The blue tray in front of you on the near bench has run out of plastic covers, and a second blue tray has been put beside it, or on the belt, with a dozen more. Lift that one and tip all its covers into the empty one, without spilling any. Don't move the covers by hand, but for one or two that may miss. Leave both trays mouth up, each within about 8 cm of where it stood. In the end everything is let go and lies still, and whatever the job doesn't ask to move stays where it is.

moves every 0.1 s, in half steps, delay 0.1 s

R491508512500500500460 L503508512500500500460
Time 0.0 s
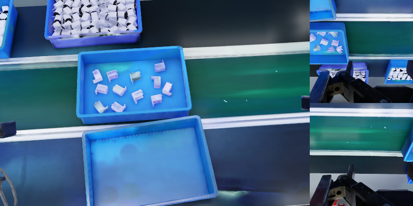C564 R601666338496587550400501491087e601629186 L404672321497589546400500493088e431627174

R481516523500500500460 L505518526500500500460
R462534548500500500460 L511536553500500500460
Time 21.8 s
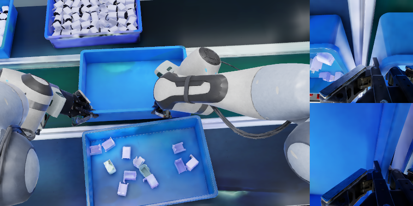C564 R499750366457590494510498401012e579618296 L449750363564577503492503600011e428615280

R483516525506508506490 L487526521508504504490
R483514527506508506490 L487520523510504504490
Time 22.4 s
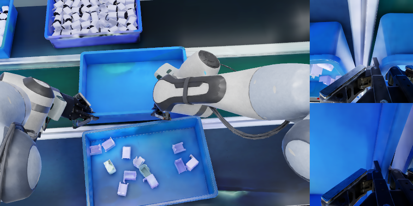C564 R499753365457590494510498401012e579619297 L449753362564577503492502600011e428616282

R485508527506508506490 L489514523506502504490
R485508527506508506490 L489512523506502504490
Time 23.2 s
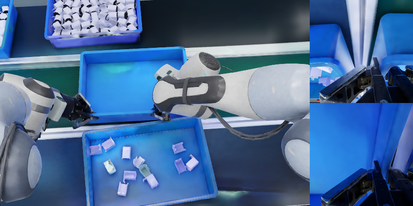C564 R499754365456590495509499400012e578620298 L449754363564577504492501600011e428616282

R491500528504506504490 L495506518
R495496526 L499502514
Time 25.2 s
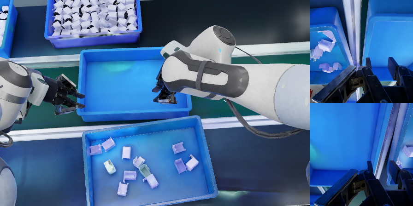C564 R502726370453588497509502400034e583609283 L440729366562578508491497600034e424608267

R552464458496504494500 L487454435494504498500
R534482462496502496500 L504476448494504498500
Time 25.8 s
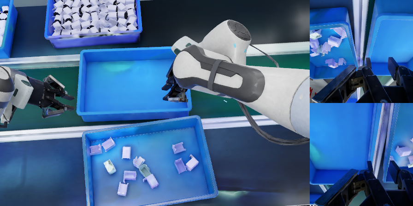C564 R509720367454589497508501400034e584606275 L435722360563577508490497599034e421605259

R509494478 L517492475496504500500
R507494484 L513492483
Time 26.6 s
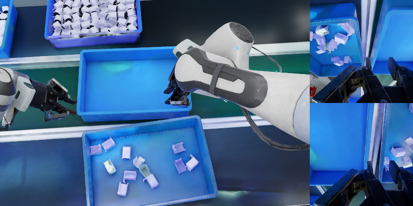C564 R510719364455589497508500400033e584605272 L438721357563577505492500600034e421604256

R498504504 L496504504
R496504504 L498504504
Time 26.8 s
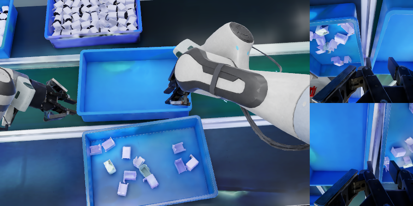C564 R510719364455589497508500400033e584605272 L437721357563577505492500600034e421604256

R496504504 L498504504
R496504504 L500504504
R496504504 L500504504
R498504504 L500504504
R498504504 L500504504
R498502504 L500504504
R498502504 L500504504
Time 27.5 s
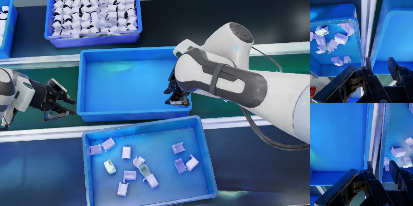C564 R510719364455589496508500400033e584605272 L437721357563577505492500600034e421604256

R498500506 L500502504
R498498506 L500502504
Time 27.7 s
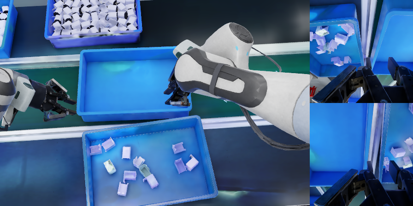C564 R510720364455589496508499400033e584605272 L437721356563577505492500600034e421604257

R498498506 L500500504
R498496506 L500498504
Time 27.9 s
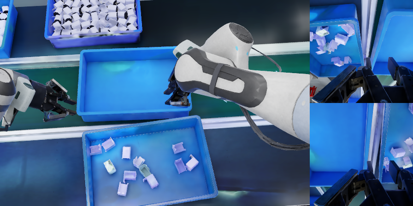C564 R510720364455589496508499400033e584605272 L437721356563578505492500600034e421604257

R498498506 L500498506
R498498504 L500498504
L500500504
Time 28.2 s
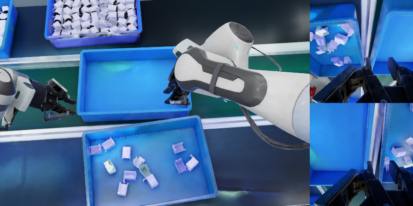C564 R510719364455589496508500400033e584605272 L437721357563578505492500600034e421604257

done
